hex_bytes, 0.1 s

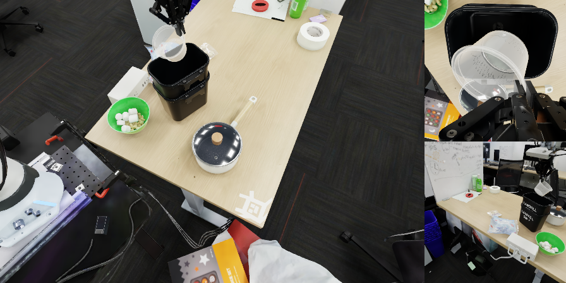R -92 430 563, 12 99 -12, 76 -2 65, 6. Camera 781, -1 89 45, 100 1 0

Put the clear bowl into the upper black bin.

806800813800800800FFF
